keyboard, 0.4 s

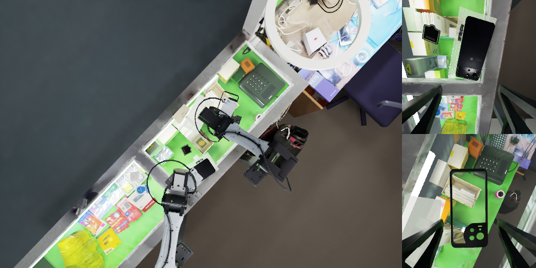R 102 1281 141, 15 90 40, 95 -2 -32, 97. L -68 1221 -164, 12 99 12, 74 -1 -67, 98. Camera 1321, 0 100 4, 100 0 0

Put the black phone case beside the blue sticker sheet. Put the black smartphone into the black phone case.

R> d1 f4 L> d23 f25 w17 k1 e7 j1
